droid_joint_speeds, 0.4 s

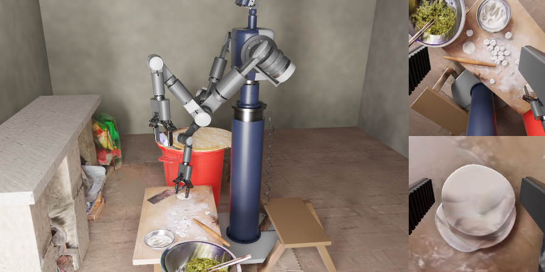R joints -71 97 47 -35 13 40 -10, 372 -47 19, 16 17 -97, 71 -70 0, 73. L joints -130 -105 89 -103 23 144 -32, 456 418 535, -5 2 -100, 66 -75 -5, 74. Camera 439 1839 1084, -10 -93 -34, -99 11 0

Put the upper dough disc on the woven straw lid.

[0.02, 0.04, 0.04, 0.15, 0.00, -0.10, -0.05, 0.03, 0.00, 0.00, 0.00, 0.00, 0.00, 0.00, 0.00, 0.01]
